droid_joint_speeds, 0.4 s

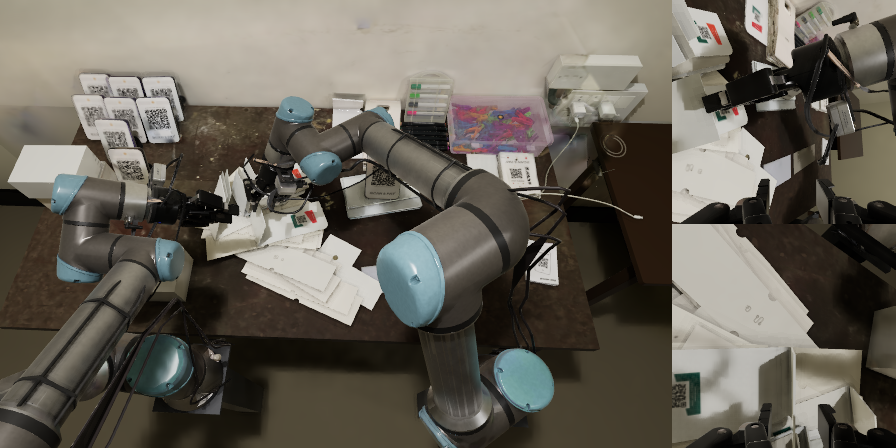R joints 124 -60 85 -113 -64 14, 414 215 133, -26 36 -90, -28 86 43, 41. L joints 85 -116 143 -142 -143 156, 313 251 272, 18 -82 -54, 1 -55 84, 41. Camera -107 -8 1055, 46 3 -89, 4 -100 -1

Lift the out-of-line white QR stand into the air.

[0.02, 0.04, 0.03, -0.07, 0.00, 0.02, 0.80, 0.00, 0.00, 0.00, 0.00, 0.00, 0.00, 0.54]
